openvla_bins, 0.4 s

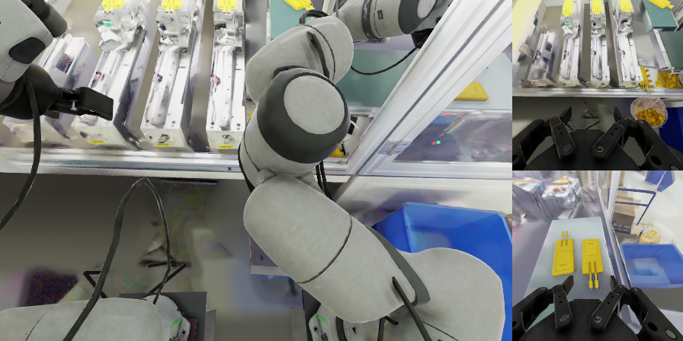R 498 -273 664, 63 44 63, -12 87 -49, 79. L -303 -101 432, -4 2 100, 100 3 4, 88. Camera 719, 2 -48 -88

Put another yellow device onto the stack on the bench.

134 131 129 129 125 131 226 128 128 128 128 128 128 255
